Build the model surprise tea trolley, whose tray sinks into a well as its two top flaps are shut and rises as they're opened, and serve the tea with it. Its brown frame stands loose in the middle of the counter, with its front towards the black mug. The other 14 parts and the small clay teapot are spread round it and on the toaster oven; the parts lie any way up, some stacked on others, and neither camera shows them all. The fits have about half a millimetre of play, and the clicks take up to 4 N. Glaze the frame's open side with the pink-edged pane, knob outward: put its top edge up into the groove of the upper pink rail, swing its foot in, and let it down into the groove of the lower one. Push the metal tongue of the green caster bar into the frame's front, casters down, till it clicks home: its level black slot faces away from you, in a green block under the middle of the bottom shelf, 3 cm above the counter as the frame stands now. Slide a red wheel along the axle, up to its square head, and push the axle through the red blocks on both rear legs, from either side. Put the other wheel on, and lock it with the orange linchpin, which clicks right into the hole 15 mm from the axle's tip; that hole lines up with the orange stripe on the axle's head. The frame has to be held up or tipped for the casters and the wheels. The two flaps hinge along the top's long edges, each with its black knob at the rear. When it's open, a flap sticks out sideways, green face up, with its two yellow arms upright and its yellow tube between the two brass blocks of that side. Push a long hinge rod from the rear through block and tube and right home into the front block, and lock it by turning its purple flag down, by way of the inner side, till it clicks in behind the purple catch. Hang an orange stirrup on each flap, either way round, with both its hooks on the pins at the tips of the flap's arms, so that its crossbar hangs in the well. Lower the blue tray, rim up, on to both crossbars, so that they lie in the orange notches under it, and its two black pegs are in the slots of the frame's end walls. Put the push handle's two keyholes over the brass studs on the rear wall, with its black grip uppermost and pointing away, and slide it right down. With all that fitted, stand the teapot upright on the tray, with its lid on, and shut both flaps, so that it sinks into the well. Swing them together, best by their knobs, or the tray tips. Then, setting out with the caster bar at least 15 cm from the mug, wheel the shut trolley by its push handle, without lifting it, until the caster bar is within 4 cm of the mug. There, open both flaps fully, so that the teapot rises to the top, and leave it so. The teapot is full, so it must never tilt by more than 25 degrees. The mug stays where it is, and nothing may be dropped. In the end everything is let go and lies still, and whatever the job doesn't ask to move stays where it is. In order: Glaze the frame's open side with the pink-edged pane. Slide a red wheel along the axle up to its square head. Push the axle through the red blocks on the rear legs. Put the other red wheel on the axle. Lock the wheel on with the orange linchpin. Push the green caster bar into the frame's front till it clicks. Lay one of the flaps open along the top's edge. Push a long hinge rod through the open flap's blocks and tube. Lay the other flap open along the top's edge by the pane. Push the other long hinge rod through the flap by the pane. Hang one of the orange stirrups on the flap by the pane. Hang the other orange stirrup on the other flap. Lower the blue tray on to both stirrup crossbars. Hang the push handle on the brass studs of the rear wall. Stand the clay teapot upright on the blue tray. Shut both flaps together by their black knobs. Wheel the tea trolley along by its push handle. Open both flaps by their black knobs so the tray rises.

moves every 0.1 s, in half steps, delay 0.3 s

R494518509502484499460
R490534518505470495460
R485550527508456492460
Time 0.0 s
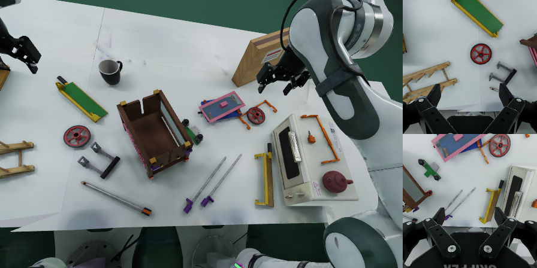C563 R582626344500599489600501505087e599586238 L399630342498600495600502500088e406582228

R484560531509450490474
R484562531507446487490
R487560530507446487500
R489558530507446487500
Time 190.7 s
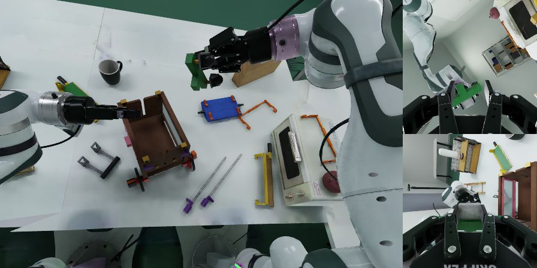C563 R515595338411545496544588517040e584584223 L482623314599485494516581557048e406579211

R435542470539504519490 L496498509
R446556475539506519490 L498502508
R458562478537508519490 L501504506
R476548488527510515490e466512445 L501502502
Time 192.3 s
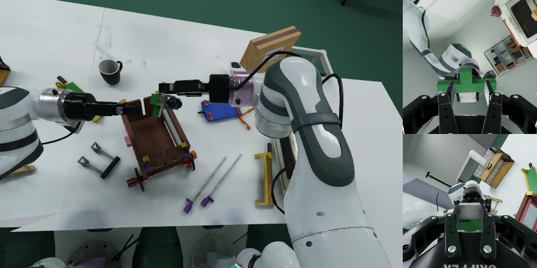C563 R494611326402518502516584552040e571586206 L481622315598484493517580557048e406579214

R501500506510508502490
R501498506508508502490
R501498506508508502490
R501500504506508501490
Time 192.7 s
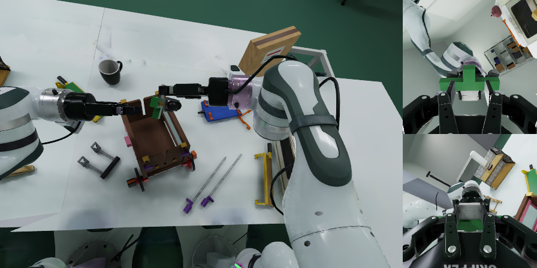C563 R494612326402517502516583554040e571586206 L481621315598484493517580557048e406579214

R502500500504506501490
hold
hold
hold
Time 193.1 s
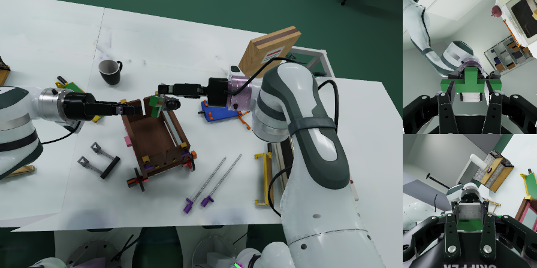C563 R494612326401516505516582555040e570587205 L481621315598484493518580557048e406579213

hold
hold
hold
hold
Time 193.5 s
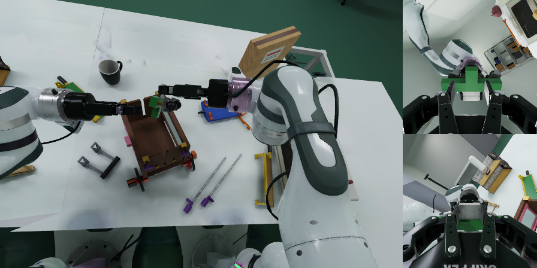C563 R494612326402517507518581556040e568587203 L481621315598484493518580557048e406579213

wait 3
L521496499
L540494497500502500500
L553492494
L559494495
L548496499
L538496503
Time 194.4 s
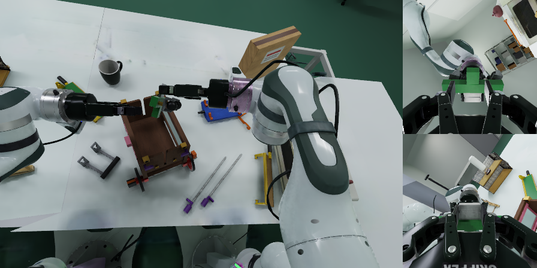C563 R495612326402516506517581556040e569587203 L484620314598483492519580557048e407579213

L532496505
L532496505
L532498505
L532498505
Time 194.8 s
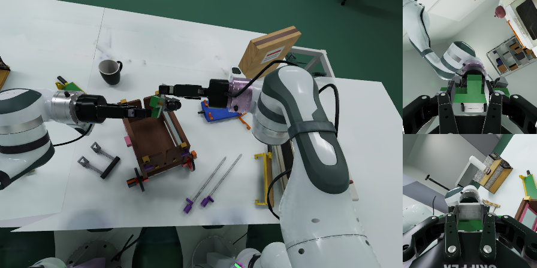C563 R495612326401516506517582555040e569587203 L489620313598482491519580556048e407579213

L531498507
L529496507
L525498508
L519498509
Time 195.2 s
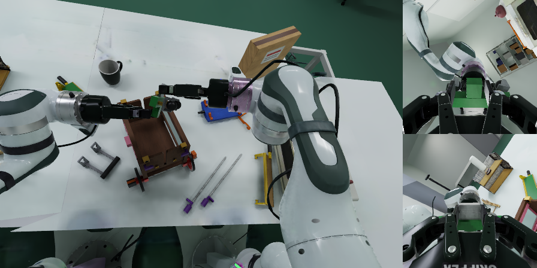C563 R494612326401516506517581556040e569587203 L492619313598482491519580556048e408579212

L514498510
L512498509
L512498509
L512498509
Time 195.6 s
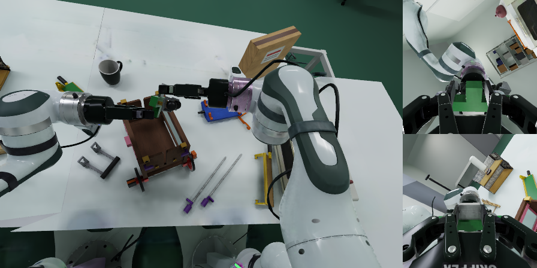C563 R494612326401516506517581556040e569587203 L494619312598482492519580556048e408579212

L509500506
L505502505
L501502504
L500504502
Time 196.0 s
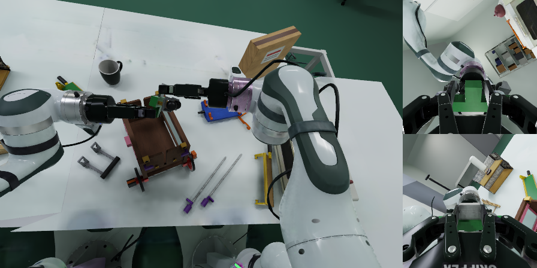C563 R494612326401516506517581556040e569587203 L495619313598483492518580557048e408579212

L500504502
L500504502
hold
hold
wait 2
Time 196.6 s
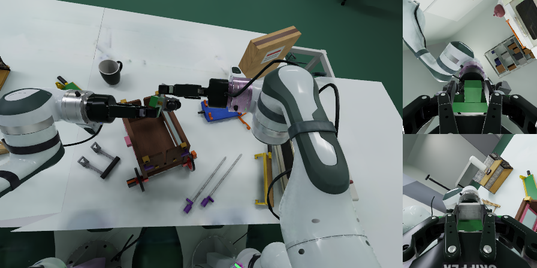C563 R494612326401516506517581556040e569587203 L495619313598484492518581556048e408579212

hold
hold
L500498500500502498460
L500498500500502498460
L500498500500502498460
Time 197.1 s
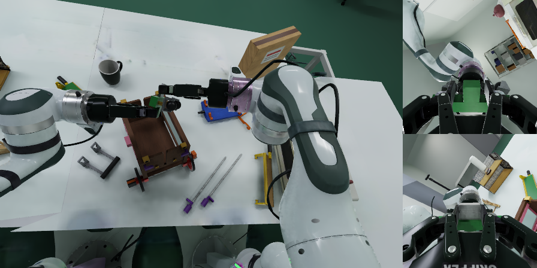C563 R494612326401516506517581556040e569587203 L495619314598484492518581556048e408579213

L499498498500502498470
L499496496500502498475
L499496496500502498475
L499496496500502498475
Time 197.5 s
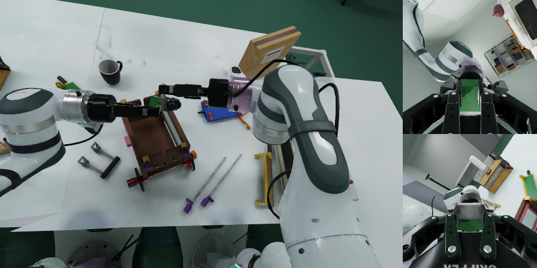C563 R494612326401516506517581556040e569587203 L496619314598484492518581556025e408579213

L499496496
L499496496
L499496496
L499496496
L499496496
L499496496
L499496496
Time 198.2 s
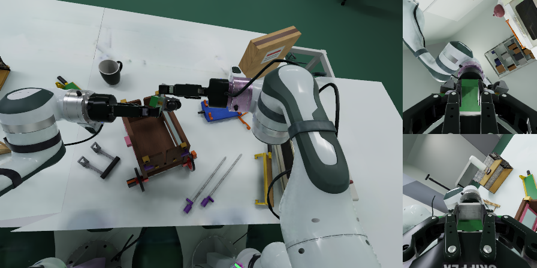C563 R494612326401516506517581556040e569587203 L496619314598483492518581556025e408579214

L499496496
L499496496
L499498496
L499498496
L499498496
L499498496
L499498496
L499498496
L499498496
L499498496
R501504502500500500516 L501498496
R501504502500500500516 L501498496
R501504502500500500516 L501498496
R501502502500500500512
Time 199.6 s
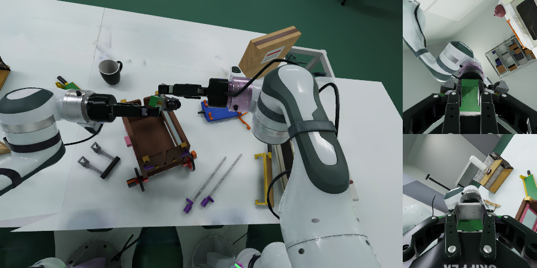C563 R494611326401516506517581556040e569587203 L495619314598483492519581556025e408579214

L498508508
L498506508
L498506508
L498506508
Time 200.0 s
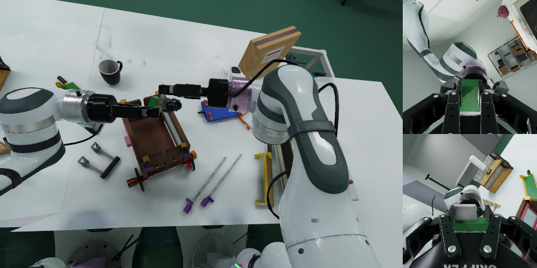C563 R494612326401516506516582556057e569587204 L495618313598482490521580556025e408579213

L499506506
L499506506
L499506504
R526496496 L500504502
R547492495 L500504502
R562488492
R554488488
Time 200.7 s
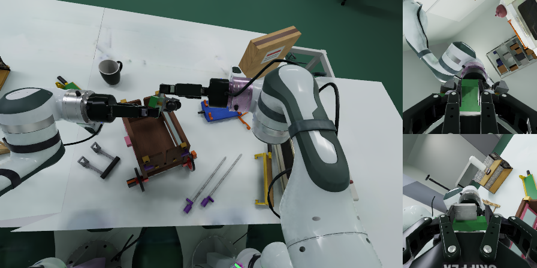C563 R495612327401516506517582555057e570587204 L495619313598483491519580556025e408579213

R547488484
R536488480
R532488477
R530488476
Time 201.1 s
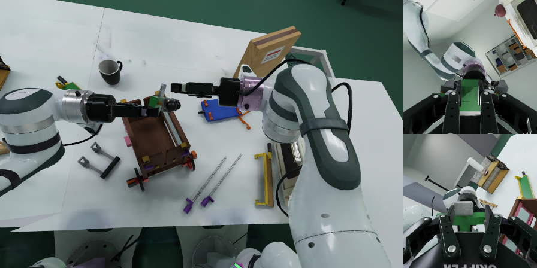C563 R503611328402516508518582555057e571586204 L495618313598483492519580556025e408579213

R526490477
R524490477
R522492478
R520492478
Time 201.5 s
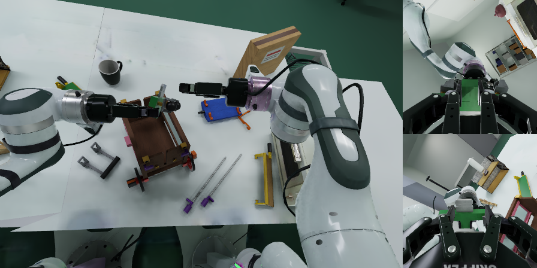C563 R508610328402516507518582555057e571586204 L495619313598483492519580556025e408579213

R520492478
R513492478
R509492478
R505494479
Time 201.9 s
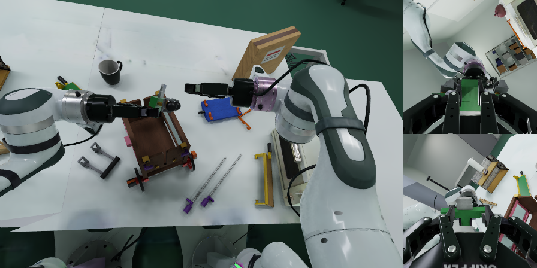C563 R510610328402516507517582555057e572586204 L495619313598483492519580556025e408579213

R503494478
R503494478
R503494478
R502494482
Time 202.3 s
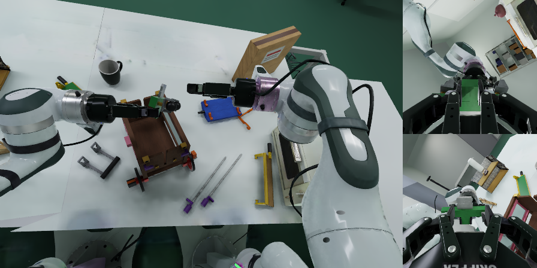C563 R511610328402516507517582555057e572586204 L495619313598483492519580556025e408579213

R499496487
R497498493
R497500497
hold
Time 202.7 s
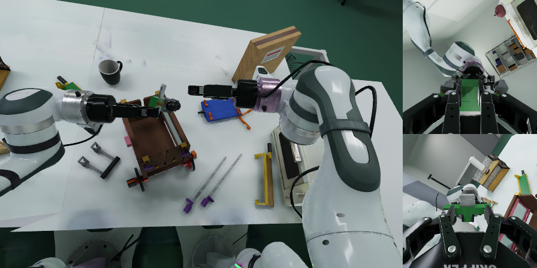C563 R512609326402516506517581556057e571586203 L495619313598483492519581556025e408579213

hold
R500496502
R500496502
R499496504
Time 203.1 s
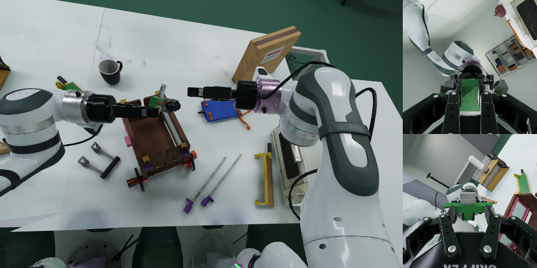C563 R512609325402517506517581556057e570587202 L495619313598483492519581556025e408579213

R499496504
R499496504
R499496504
R499496504
R498498501
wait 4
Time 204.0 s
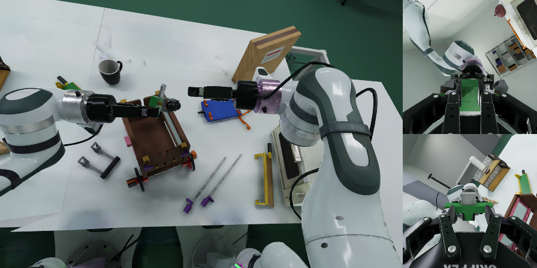C563 R512609325401516506516581556057e571586202 L495619314598483492519580556025e408579213

hold
R494524515502504484487 L488482516512500509490
R489548528501506469487 L476464531526500519490
R483570537502508455487 L459458552537500527490
R480580542502510449500 L447460568542500531490
R481582545500512447500 L441472576544502533490
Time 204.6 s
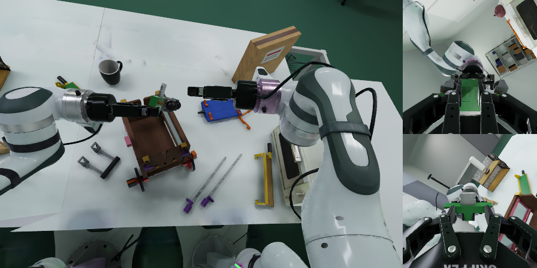C563 R511610326402517507518581556050e570587203 L495618314598485491518580558025e408579213

R485582548499514444500 L441486583544502533490
R488582549497514442500e459520519 L444498587544506533490
R490580549497514442500e454522522 L446504588544508531490
R490578549497516442500 L446508588544512531490
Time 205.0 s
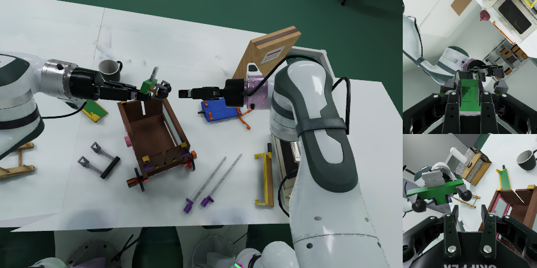C563 R508620331408537511536574557043e568588204 L487611322599501488508569572025e407579215

R492578550497516444500 L445510586544514531490
R494580550497518442500 L443512583544518531490
R496582552497518442500 L442516581542522531490
R497582555498518440500 L440520580542524531490
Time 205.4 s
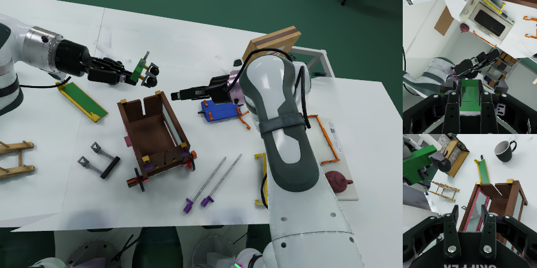C563 R504633337422561515558560555043e562590207 L478611335597523488499551586025e407581224

R499584555498518440500 L442526581540524530490
R501586558500518440500 L442532579540526532490
R502586560500520438500 L445536577538528532490
R501588564500520438500 L446542573538530532490
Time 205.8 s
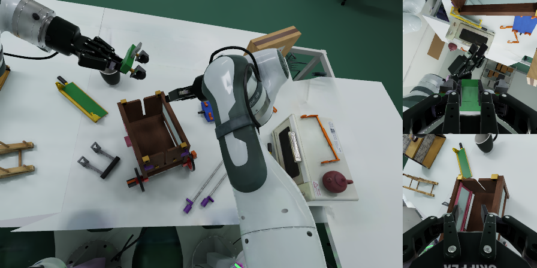C563 R502642341438576517571546553043e555595210 L470613344591538487499535593025e407584234

R503588566500520438500e424582560 L446546571538532532490
R503590566500518438500e430588568 L449552568536534531490
R503590564500518438500 L451556567534534531490
R508564551500516455500 L454562563534536531490
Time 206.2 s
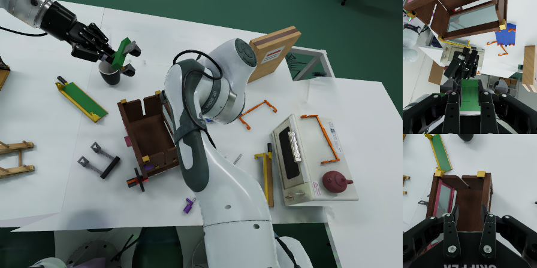C563 R499654347463590521584524549043e544604216 L461620355581557485507517598025e407591247

R514540538499514469500 L455566559531536532490
R517520525498510481500 L460572554531538532490
R519506517497508487500 L464574549529538532490
R518502512496508491500 L471578543529540532490
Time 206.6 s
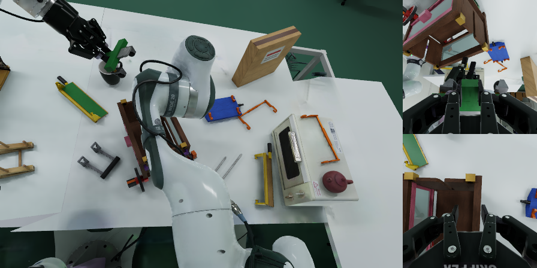C563 R497665353484596523589504545043e537613221 L454629363568571484520504598025e408598257

R518502510496508493500 L474580539528542531490
R514504510497506495500 L478582534526542531490
R507506506 L480584532526542531490
R501506502 L483586529524544530490
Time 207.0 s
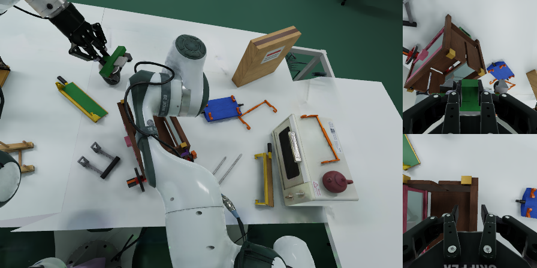C563 R499665355488596523590501544043e536615224 L449642369553583483537496593025e409605264

R498504500 L485588527524544530490
L488582524522542528490
L491576519519538525490
L491564512515534522490
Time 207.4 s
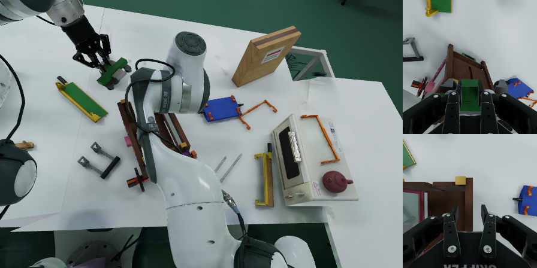C563 R500666356489597522591500542043e536615225 L446655372536592482556495583025e413609267

L492542506511524515490
L493532503510520511490
L492528500508518508490
L492528500506518508490
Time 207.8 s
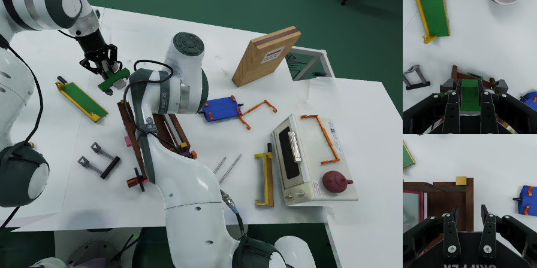C563 R499666356490597523591500542043e536616225 L445666375522596484568497573025e417611268

L495526497506518508490
L497522497506516508490
L497520497506516508490
L497520497506514508490
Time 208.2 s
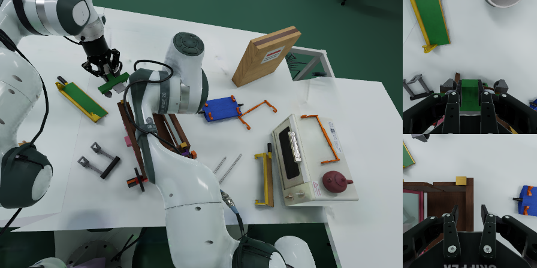C563 R499666356490597523591500542043e536616225 L445670375517597484573498569025e419611268

L497518497504514507490
L497514495505512505490
L497508497503510503490
L497504497503508503490
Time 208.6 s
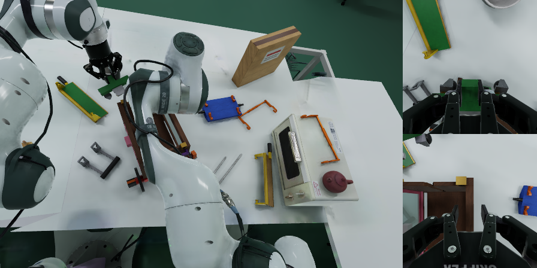C563 R499666356490597523591500542043e536616225 L445673376513598485576500565025e420611268

L495500497504506501490
L497500497504506501490
L497500497504506501490
L499498496
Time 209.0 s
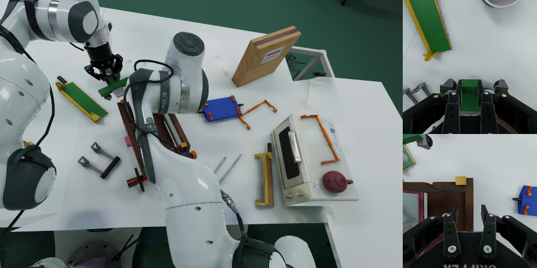C563 R500666356490597523591500542043e536616225 L445674375512598485577501564025e420611268

L499496494
L499494494
L499494494
L499498498
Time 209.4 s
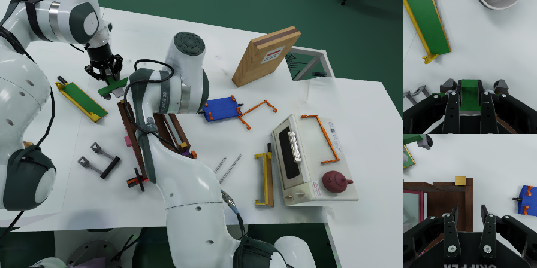C563 R500666356490597523591500542043e536616225 L444675376511598486578500562025e420610267

hold
hold
hold
hold
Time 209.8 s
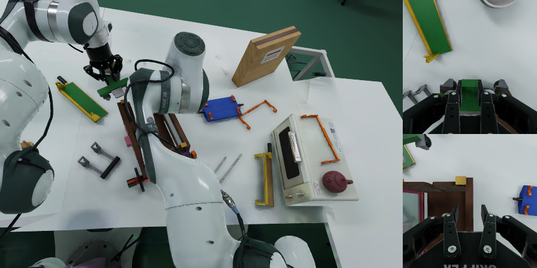C563 R500666356489597522591500542043e536616225 L444674375511598486579500562025e420609266

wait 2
R499518506
R496532509
R493542511
R493536513
R490536514
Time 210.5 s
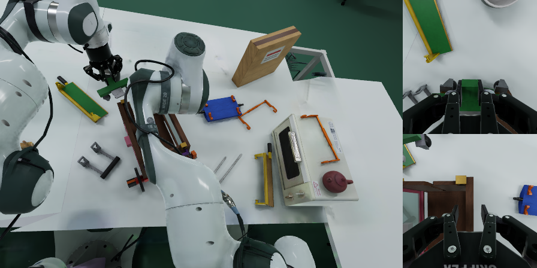C563 R500667355489597522591500542043e536616225 L444674375511598486579500562025e420609266

R492532517
R491532519
R491532520
R493532521
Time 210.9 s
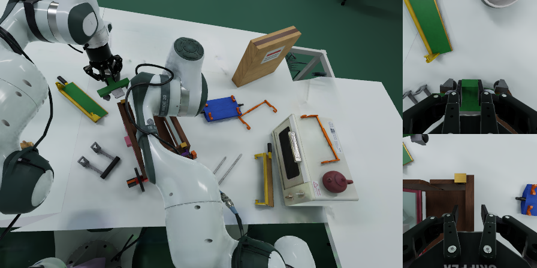C563 R500670355489597521591501542043e536616225 L444674375511598486579500562025e420609266

R493532521
R494532523
R495526521
R495520521
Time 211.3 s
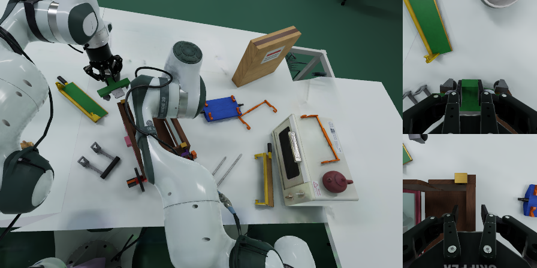C563 R499673355489597521591501542043e535617225 L444674375511598486579500562025e420609266

R495516519
R495514519
R496512518
R496512518
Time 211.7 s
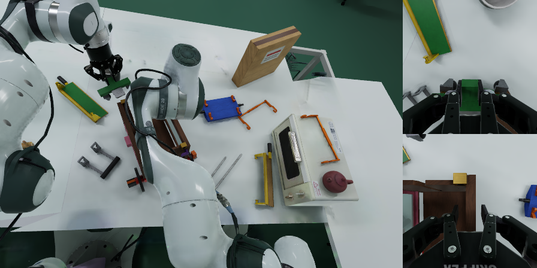C563 R499675356489597521591501542043e535618225 L444674375511598486579500562025e420609266

R496512516
R495508513
R496502509
R495498505
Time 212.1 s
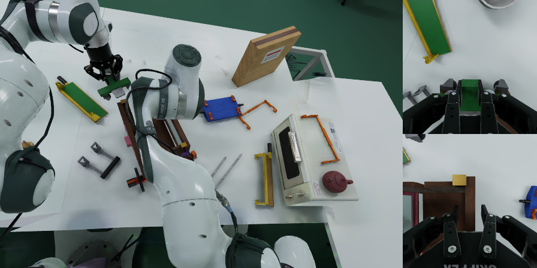C563 R499676357489597522591501542043e534618226 L444674375511598486579500562025e420609266

R496496501
R498496500
R499496498
hold
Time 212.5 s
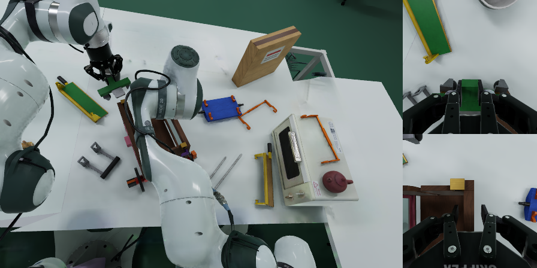C563 R498677358490597523591500542043e534620227 L444674375511598486579500562025e420609266

R501498496
R501500496
R501500496
R501500496
R501500496
R501500496
R501500496498502500460
R501500496498502500460
R501500496498502500460
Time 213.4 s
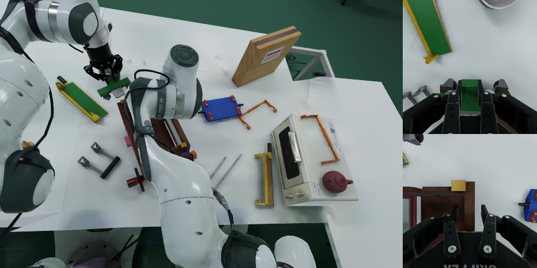C563 R498677359489597523591500543043e534620227 L444674375511598486579500562025e420609266

R501498496500502500474
R501498496500502500482
R501498496500502500482
R501498496500502500482
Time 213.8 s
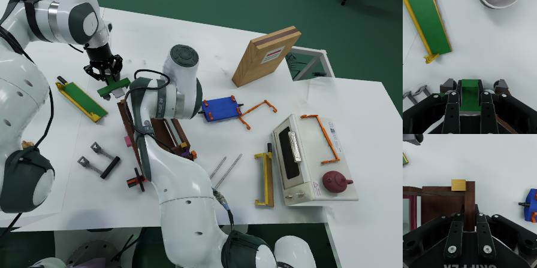C563 R498677358489597523591500542017e534620227 L444674375511598486579500562025e420609266

hold
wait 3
R504488491505500503490
R508478485509500504490
R509468480515500508490
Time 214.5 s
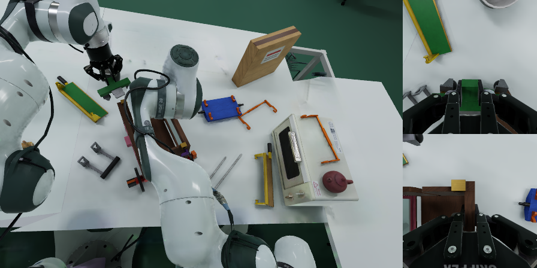C563 R498677358489597523591500542018e533620226 L444674375511598486579500562025e420609266

R507458479520498509490
R504450482522496511490 L504528493
R501446486523494514490 L509556488
R500450492520492513490 L510568486
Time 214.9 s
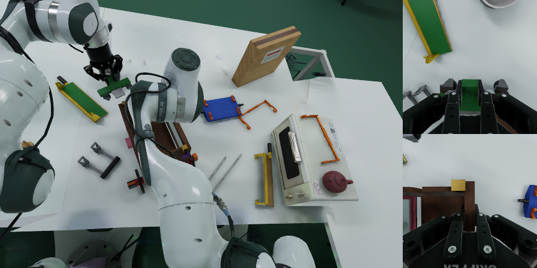C563 R500676356490596525592499540018e533619223 L444674375511598486579500562025e420609266

R484458496516486512490 L512582482
R471466501512478509490 L513584480501500502490
R463468508510476509490 L511576478
R457468508510474509490 L509568478
